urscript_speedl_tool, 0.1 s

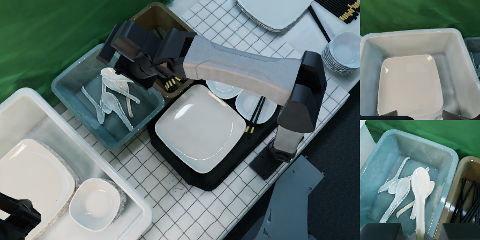R -109 624 278, -55 81 21, 38 2 92, 12. L -339 525 -65, -51 67 55, 73 0 68, 73. Camera 778, 1 97 26, 100 -1 0

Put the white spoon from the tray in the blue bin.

speedl(in_tool([0.044, -0.063, 0.122, -0.04, -0.01, 0.06]), a=5) # right
rq_move(255) # right
speedl(in_tool([0.000, 0.000, 0.000, 0.00, 0.00, 0.00]), a=5) # left
rq_move(2) # left
